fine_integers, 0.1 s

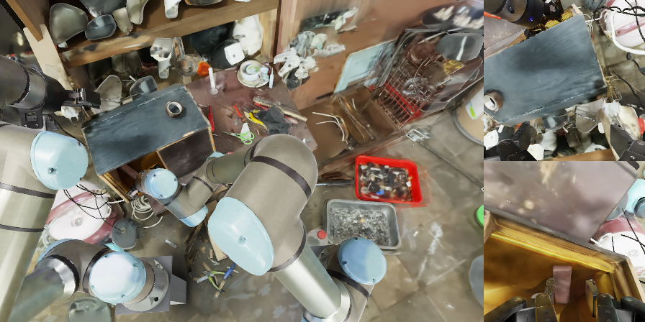R 332 334 55, 41 49 -77, -77 63 -1, 38. L 367 366 419, 49 0 -87, -1 100 -1, 88. Camera -103 -9 954, 48 -2 -88, -6 -100 -2
33187,33435,5483,-10677,22461,3751,3821,36744,36575,41921,-171,26313,-47,8757

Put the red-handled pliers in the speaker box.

31901,32931,6542,-10679,22451,3759,3808,36745,36579,41926,-172,26312,-46,8760
